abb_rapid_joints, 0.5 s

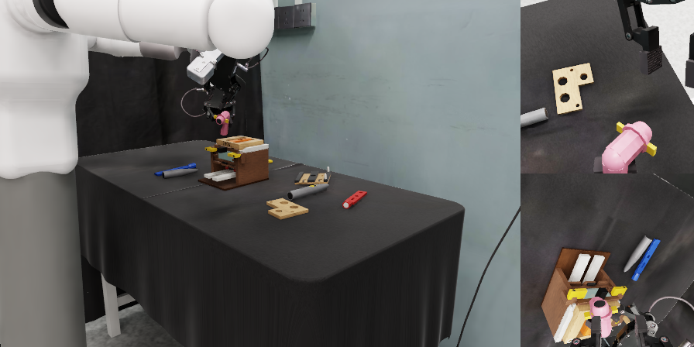R joints 76 59 -66 -108 -20 -64 50, 371 -101 265, 5 57 -82, -47 74 49, 30. L joints -87 28 95 -75 -46 15 -60, 433 -42 197, -17 -68 -71, -96 27 -2, 20. Camera -209 -975 360, 61 75 -26, 77 -63 -1
T_ROB_R: MoveAbsJ [76.0,58.7,-66.1,-108.4,-20.3,-64.0,50.2], vmax, fine, tool0;
T_ROB_R: g_MoveTo 29.8;
T_ROB_L: MoveAbsJ [-86.6,27.8,94.9,-75.3,-45.8,15.4,-60.0], vmax, fine, tool0;
T_ROB_L: g_MoveTo 19.8;

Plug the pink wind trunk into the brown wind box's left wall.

T_ROB_R: MoveAbsJ [73.4,62.7,-82.7,-94.7,-26.0,-68.2,7.1], vmax, fine, tool0;
T_ROB_R: g_MoveTo 30.0;
T_ROB_L: MoveAbsJ [-86.3,36.1,92.9,-73.2,-57.4,34.0,-59.3], vmax, fine, tool0;
T_ROB_L: g_MoveTo 0.0;
